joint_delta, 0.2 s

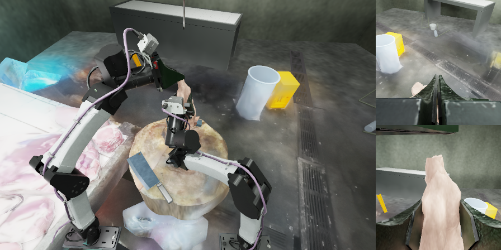R joints 52 105 79 78 46 -47, 394 -32 435, 83 -10 55, -16 -98 7, 47. L joints -30 105 131 -18 37 -6, 373 -22 530, 39 -91 13, -92 -39 1, 0. Camera -126 -62 825, 69 1 -73, 5 -100 2

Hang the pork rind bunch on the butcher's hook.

R501500498547481497463 L516507451606519423541
